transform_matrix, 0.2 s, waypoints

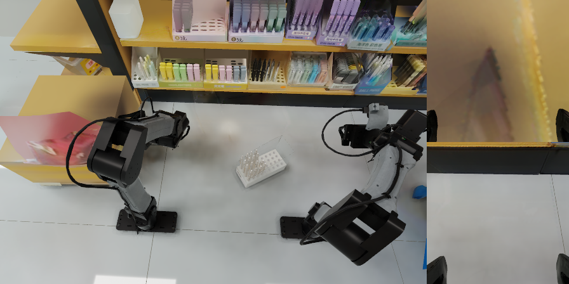R 278 -395 200, 75 4 -66, 5 -100 -1, 84. L 274 365 163, 26 96 -11, -36 -1 -93, 90. Camera -166 40 857, 50 3 -87, 5 -100 0
right matrix: 0.661 0.050 0.749 0.278 0.028 -0.999 0.042 -0.395 0.750 -0.006 -0.661 0.200; gripper: 0.084
left matrix: 0.893 -0.363 0.265 0.274 -0.288 -0.010 0.958 0.365 -0.345 -0.932 -0.113 0.163; gripper: 0.090

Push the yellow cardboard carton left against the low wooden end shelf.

right matrix: 0.660 0.051 0.749 0.278 0.029 -0.999 0.042 -0.395 0.751 -0.006 -0.661 0.200
left matrix: 0.893 -0.361 0.270 0.272 -0.300 -0.028 0.954 0.362 -0.337 -0.932 -0.133 0.162
